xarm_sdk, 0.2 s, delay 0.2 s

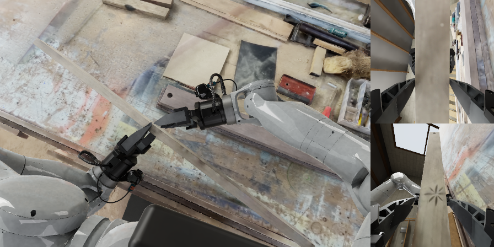R 273 151 176, -46 86 -22, 27 -9 -96, 78. L 259 182 167, 85 -45 29, 28 -9 -96, 66. Camera 86 27 835, 30 11 -95, 34 -94 0
right.set_servo_cartesian([273.4, 151.1, 175.5, -102.7, -11.1, 30.7])
right.set_gripper_position(844)
left.set_servo_cartesian([258.7, 182.0, 166.7, -73.3, 2.9, -117.0])
left.set_gripper_position(711)

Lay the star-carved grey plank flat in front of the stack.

right.set_servo_cartesian([256.1, 156.4, 169.1, -102.6, -11.0, 30.6])
right.set_gripper_position(850)
left.set_servo_cartesian([258.3, 182.0, 165.9, -73.2, 2.9, -117.0])
left.set_gripper_position(508)
